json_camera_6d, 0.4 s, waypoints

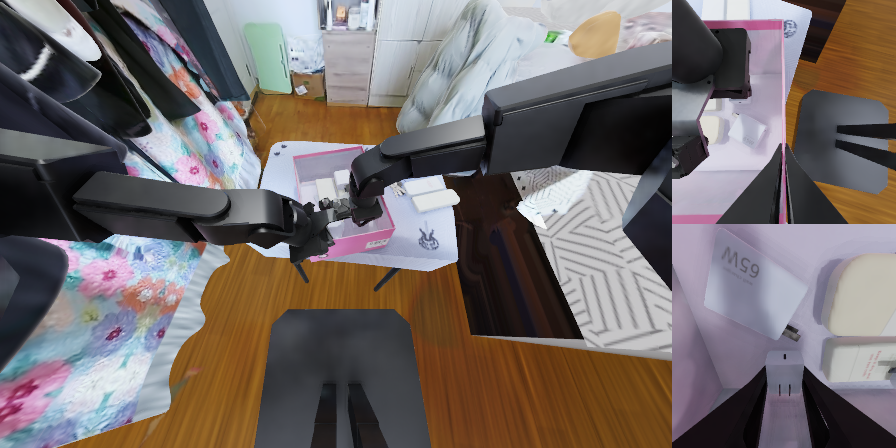R 65 -16 522, 0 49 87, -21 -85 48, 36. L -14 41 410, 55 30 78, 19 86 -48, 2. Base. Camera 472, 0 -49 -87
{"right": {"position": [0.065, -0.016, 0.522], "rotation": [-0.977, 0.187, -0.102, -0.213, -0.852, 0.479], "gripper": 0.036}, "left": {"position": [-0.014, 0.041, 0.410], "rotation": [0.811, -0.413, -0.415, 0.194, 0.858, -0.475], "gripper": 0.002}, "base": [0.000, 0.000, 0.000]}

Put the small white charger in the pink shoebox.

{"right": {"position": [0.064, -0.015, 0.527], "rotation": [-0.976, 0.187, -0.108, -0.216, -0.853, 0.475], "gripper": 0.000}, "left": {"position": [-0.013, 0.039, 0.410], "rotation": [0.807, -0.414, -0.420, 0.195, 0.860, -0.472], "gripper": 0.000}, "base": [0.000, 0.000, 0.000]}
